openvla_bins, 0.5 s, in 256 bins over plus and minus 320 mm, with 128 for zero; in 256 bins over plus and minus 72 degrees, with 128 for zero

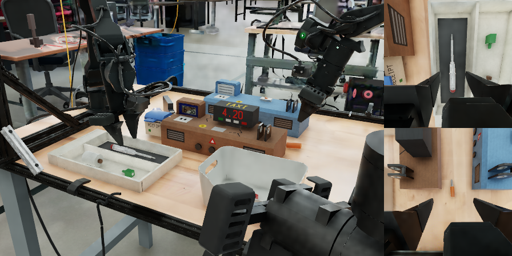R 293 -39 916, -29 80 52, 50 -33 80, 79. L -168 25 925, 15 94 30, -49 34 -81, 47. Camera 426, -1 -92 -38

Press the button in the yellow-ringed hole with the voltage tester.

128 128 128 128 128 128 254 130 137 131 128 128 128 91
